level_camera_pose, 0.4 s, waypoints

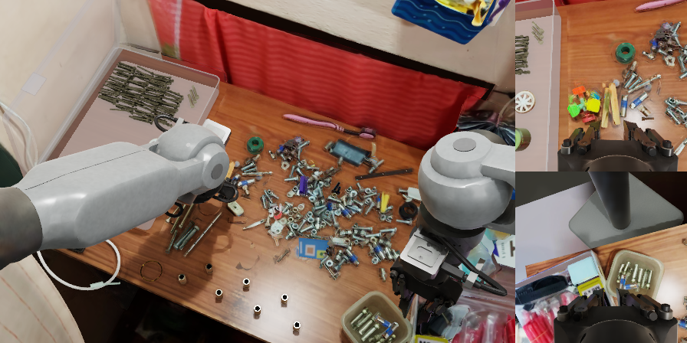R 229 797 197, 4 97 -24, -81 18 55, 20. L -73 895 463, 6 93 37, 91 10 -41, 35. Camera 914, 0 87 49, 100 0 0
R557699299504597476419518555020 L482724366506593537591510459035

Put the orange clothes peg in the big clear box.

R557699299505597476419518555020 L481725366506593537591510459000
